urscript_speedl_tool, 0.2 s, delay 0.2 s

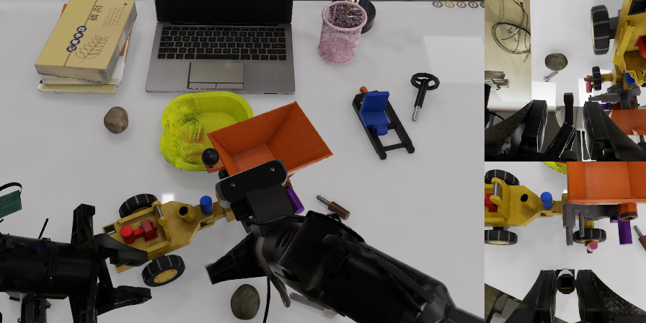R 23 567 264, -20 86 47, 91 -2 41, 17. L -129 579 223, 71 68 18, -19 -5 98, 30. Camera 726, 0 83 56, 100 0 0

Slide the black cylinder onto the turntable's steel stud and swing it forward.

speedl(in_tool([0.021, 0.012, 0.009, 0.00, 0.00, 0.00]), a=5) # right
rq_move(255) # right
speedl(in_tool([0.000, 0.000, 0.000, 0.00, 0.00, 0.00]), a=5) # left
rq_move(167) # left
